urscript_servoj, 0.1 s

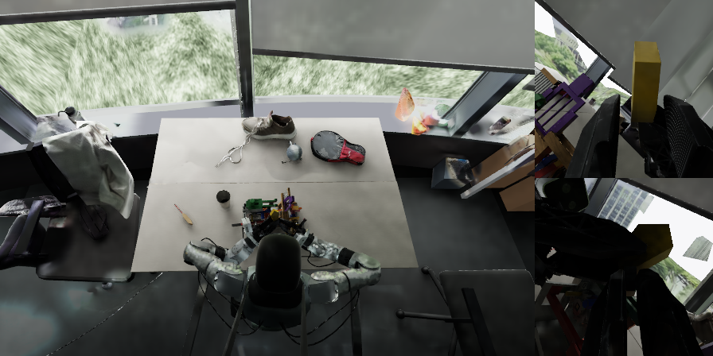R joints -43 -70 70 -26 14 -33 -23, 228 -7 196, 44 87 21, 69 -48 54, 8. L joints -49 59 -100 -30 -69 -69 7, 230 12 208, 63 -68 37, -72 -34 61, 29. Camera -92 37 1154, 46 1 -89, 7 -100 2
servoj([-0.7448, -1.2194, 1.2284, -0.4485, 0.2495, -0.5736, -0.3944]) # right
rq_move(230) # right
servoj([-0.8545, 1.0221, -1.7501, -0.5251, -1.2103, -1.1996, 0.1182]) # left
rq_move(164) # left

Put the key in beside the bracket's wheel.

rq_move(255) # right
servoj([-0.8616, 1.0188, -1.7452, -0.5234, -1.2246, -1.1955, 0.1212]) # left
rq_move(166) # left
